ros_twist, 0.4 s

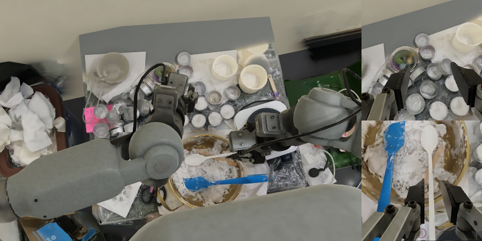R 244 -109 88, 3 43 -90, 100 -6 0, 23. L 413 -13 143, 61 -23 -76, -35 -94 0, 49. Camera 104 35 1059, 24 -4 -97, -17 -99 0

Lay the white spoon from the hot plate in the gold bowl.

right_twist: {linear: {x: 0.019, y: -0.138, z: 0.131}, angular: {x: 0.31, y: -0.02, z: -0.13}}
right_gripper: {position: 0.045}
left_twist: {linear: {x: 0.000, y: 0.000, z: 0.000}, angular: {x: 0.00, y: 0.00, z: 0.00}}
left_gripper: {position: 0.050}
